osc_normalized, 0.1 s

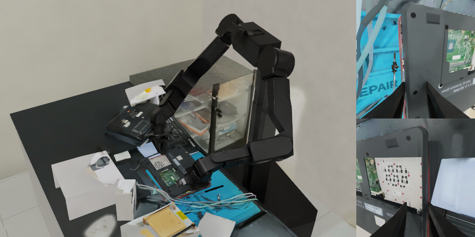R 484 59 48, 7 44 -90, 9 -90 -43, 30. L 439 331 51, 19 -39 -90, 16 -89 42, 30. Camera 915 1483 1259, -28 -78 -56, -94 34 0

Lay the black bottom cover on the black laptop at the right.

[0.000, 0.000, 0.000, -0.003, 0.003, 0.002, 0.42, -0.003, 0.000, 0.000, 0.000, 0.000, 0.000, 0.41]
